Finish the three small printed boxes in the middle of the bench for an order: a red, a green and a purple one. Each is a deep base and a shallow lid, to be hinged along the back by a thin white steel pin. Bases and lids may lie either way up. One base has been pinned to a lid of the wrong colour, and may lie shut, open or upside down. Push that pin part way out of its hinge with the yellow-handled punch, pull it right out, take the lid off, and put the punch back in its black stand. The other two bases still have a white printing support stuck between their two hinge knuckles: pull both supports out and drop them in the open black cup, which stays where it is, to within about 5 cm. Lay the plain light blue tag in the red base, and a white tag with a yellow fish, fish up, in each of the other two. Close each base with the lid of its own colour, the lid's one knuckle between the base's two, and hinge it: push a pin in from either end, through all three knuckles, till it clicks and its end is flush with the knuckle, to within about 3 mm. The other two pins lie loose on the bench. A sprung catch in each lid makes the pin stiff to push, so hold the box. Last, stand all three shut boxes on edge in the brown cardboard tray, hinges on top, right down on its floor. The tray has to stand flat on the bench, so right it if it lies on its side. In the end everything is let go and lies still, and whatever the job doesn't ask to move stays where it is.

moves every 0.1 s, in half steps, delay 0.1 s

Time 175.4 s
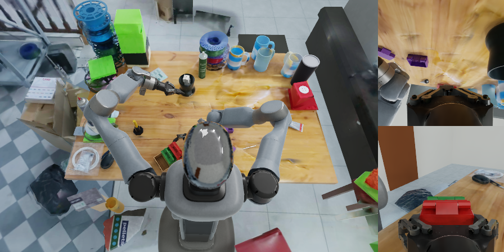C561 R476792366424536446443501582094e597708378 L492760448587549503490512599000e410680368

R500522502
R500518502
R500514502
R500508502e492496504
R500504502e492494504
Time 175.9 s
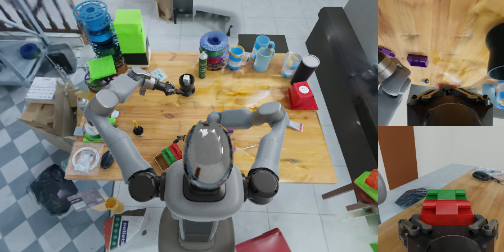C561 R476796366424536446443501582094e596711378 L492760448587549503490512599000e410680368

R500506502
R500504502
R500504502
R502504502
R502504502
R500504502
R500504502
R502504502
R502504502
R500504502
R500504502
R502504502
R502504502500502500514
R500504502500502500511
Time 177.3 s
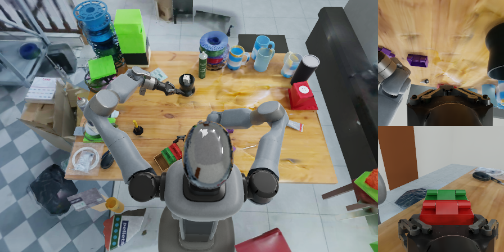C561 R476796366424536446443501582094e595710379 L492760448587549503490512599000e410680368

R502504502500500500509
hold
hold
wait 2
R502500502
R506500504
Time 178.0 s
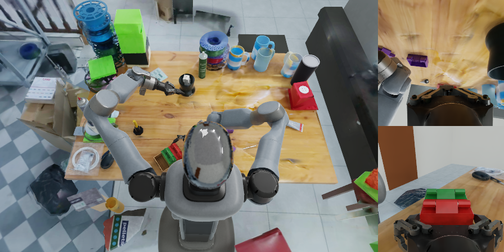C561 R476797366424536446443501582103e595710379 L492760448587549503490512599000e410680368

R519492515
R531486525
R542480534504500498500
R548480536506496498500
R545488524518486495460
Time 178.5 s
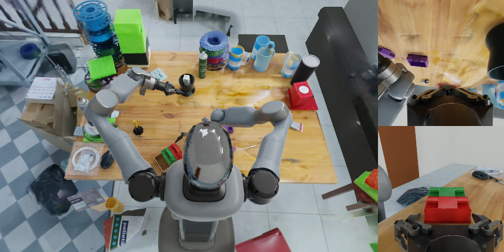C561 R483794370425537445441500581103e598707378 L492760448587549503490512599000e410680368

R541498512530476491460
R536500500537466488468
R534504492543460488488e492458502
R533506488547456486500e494458500
R533502486549454486500
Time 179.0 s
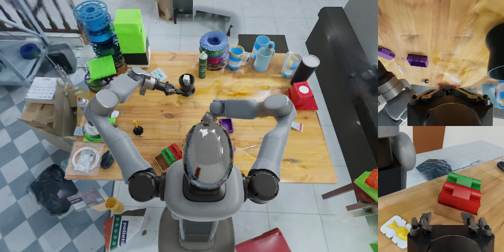C561 R495796372446562443420485559062e597695378 L492760448587549503490512599000e410680368

R533502486549452486500
R535504484549450484500
R539508484551450483500
R539506482551450483500e488454495
R539506480547452484500e488466495
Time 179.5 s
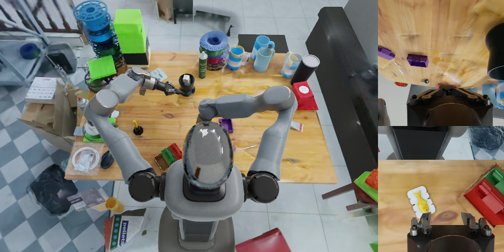C561 R507799372483593468401484504062e592679378 L492760448587549503490512599000e410680368

R533504478545454486500
R529504481537462488500
R525504479530468491500
R519504487522478493500
R513502487512486495500e500510504
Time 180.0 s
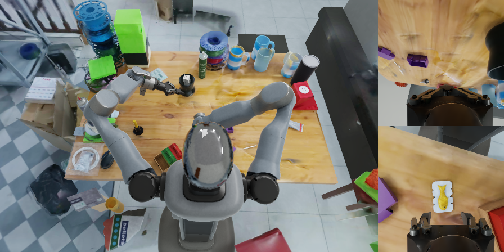C561 R513800370498600496404497472062e588672377 L492760448587549503490512599000e410680368

R508500496506494498500e508518504
R498500494
hold
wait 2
R498510500
R498522498
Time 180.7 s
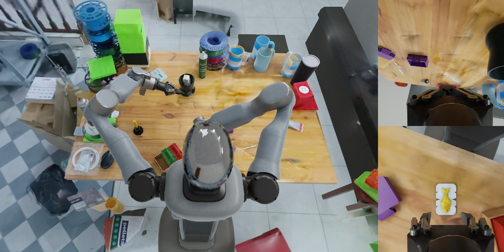C561 R514800369499600500405500468062e588674378 L492760448587549503490512599000e410680368

R500528498
R500528500e502538510
R500524502e508542508
R498520500
R498512502
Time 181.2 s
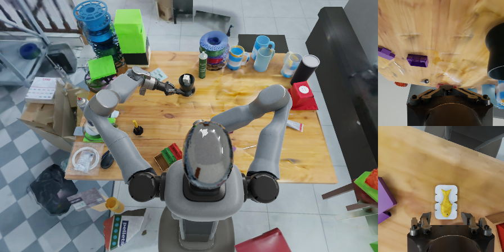C561 R514806368500600500406500467062e588681380 L492760448587549503490512599000e410680368

R500510502
R500506502e506518502
R500504502e506516502
hold
hold
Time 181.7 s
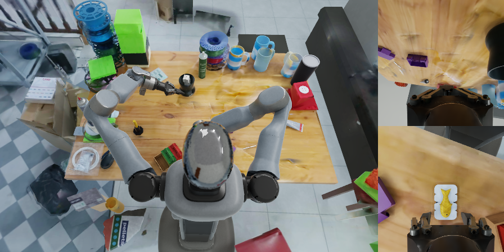C561 R514807369499600500406500467062e589683380 L492760448587549503490512599000e410680368

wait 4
R500500500
R500498500
R500498502500500500460
R500498502500500498460
R502500500498500498460
R502502500498502500460e506508500
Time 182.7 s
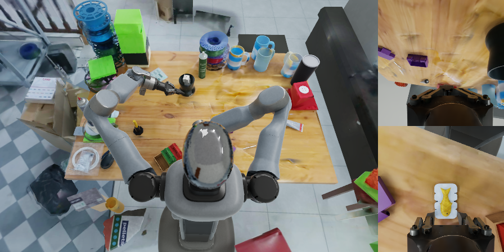C561 R514807369500600500406500467046e588683380 L492760448587549503490512599000e410680368

R502502500500502500460e508508500
R502502500500500500460
hold
hold
hold
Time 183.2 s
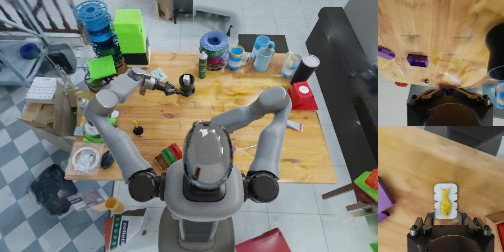C561 R514807369500600500405500467046e589684380 L492760448587549503490512599000e410680368

hold
R502492500
R502482500
R509468512504502500490
R517460523506504502490
R539464552512510503490e559482473
R556472575516512503490e572486466
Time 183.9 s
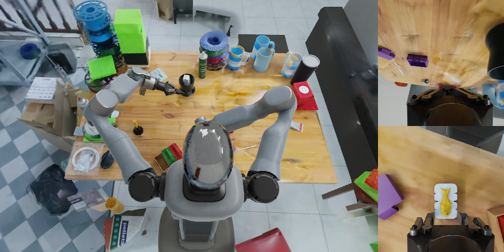C561 R517801373499600504405500470046e594680377 L492760448587549503490512599000e410680368

R571474593520514503490
R579474602524516503490
R581476600522516505490
R579476596520514505490
R581476602522514505490
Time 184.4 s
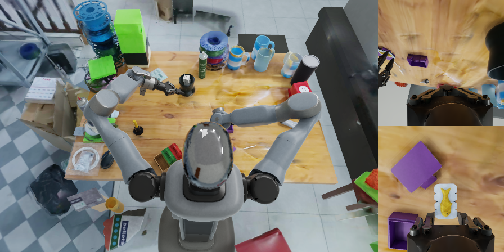C561 R535795397497597523402501482046e614677366 L492760448587549503490512599000e410680368

R581474608522514505490
R577478596520512503490
R568478589518510503490
R547486558510506504490
R530490539506504502490
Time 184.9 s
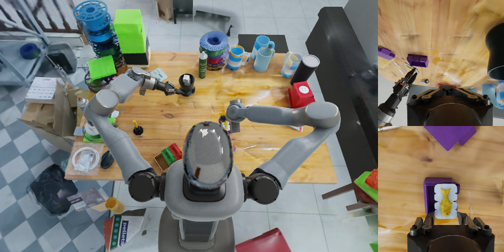C561 R553789421497592540400500491046e626677355 L492760448587549503490512599000e410680368

R513496517
R506498506
hold
hold
hold
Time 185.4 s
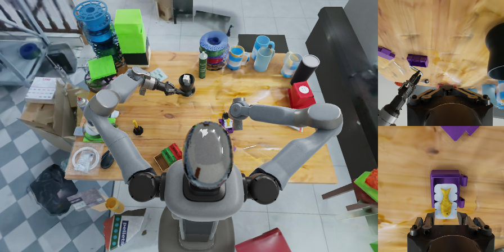C561 R556788424497591542400500492046e627678354 L492760448587549503490512599000e410680368

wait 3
R498506502
R498510502502500500490
R500522500
R498530498502502500490
R498538494
R500540494
R502534492
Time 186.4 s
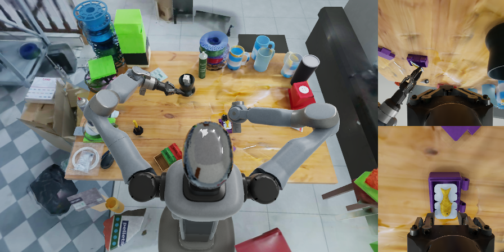C561 R556794424497590544400500493046e626680355 L492760448587549503490512599000e410680368

R500524494
R500514496
R500510496
R500504498
hold
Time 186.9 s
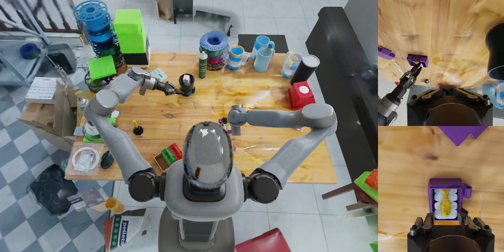C561 R556799423497590543400500493045e626682357 L492760448587549503490512599000e410680368

hold
hold
R498502500500500502514
R498502500500500502510
R502502500500500500507
hold
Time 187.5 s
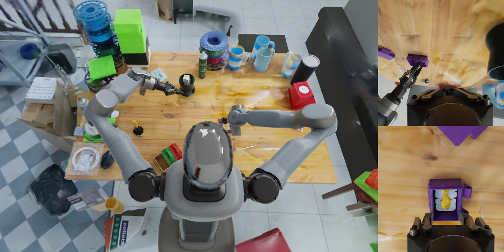C561 R556799423496590543400499493052e626682356 L492760448587549503490512599000e410680368

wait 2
R500498500
R500496498
R500482496500498500500
R500468492502496500500
R499462470504484498540
R495464446504472496540
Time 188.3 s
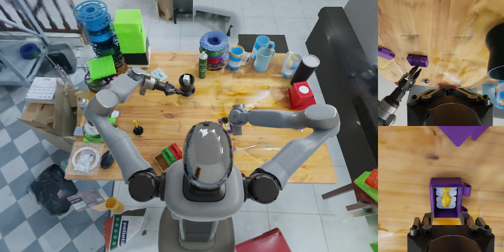C561 R556795422496589544401500490059e629681353 L492760448587549503490512599000e410680368

R491482402502452494538
R490494370502436494520
R491514350492434494508
R489524354486436495500
R492530380486448497500
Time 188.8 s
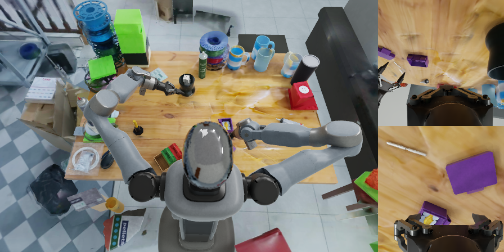C561 R555794395480590537418505443103e640680335 L492760448587549503490512599000e410680368

R495536398484458497500
R497526434488472499500e492474504
R500516462492486498500e483462519
R501506488498494498500
hold
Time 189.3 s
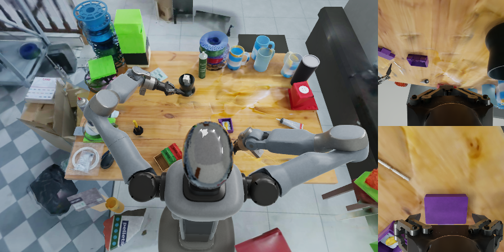C561 R554800376473594521437500422103e642678330 L492760448587549503490512599000e410680368

hold
hold
R496506502
R494512504
R494522508e476484541
R493530512e468486552
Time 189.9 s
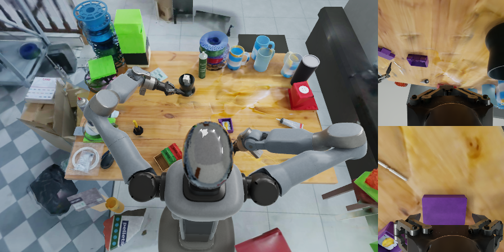C561 R552802376473594521438499421103e640677333 L492760448587549503490512599000e410680368

R500528508
R500522504
R498510504500502500460
R500502504500500500460
R500498504500500500460
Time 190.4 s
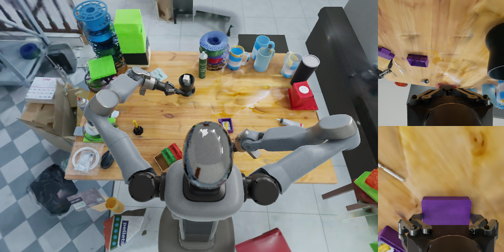C561 R552807377473594521438499422093e636676340 L492760448587549503490512599000e410680368

R500500504500500500460
R500500504500500500460
hold
hold
hold
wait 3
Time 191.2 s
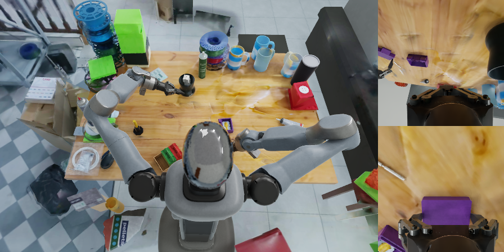C561 R552807377473594521438499421094e636676340 L492760448587549503490512599000e410680368

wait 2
R500490500
R500480500
R499462512502494500490
R497448520500486498490
R496450550502472496490e463430514
R498454576504460496490e440420537
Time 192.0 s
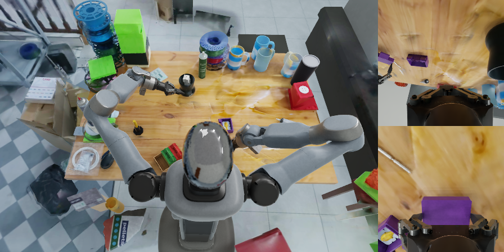C561 R551799379472594517445498417094e635671339 L492760448587549503490512599000e410680368

R505466602502450492490
R504474616502442490490
R502486624504442492490
R504500620502444492490
R506508586502462494490
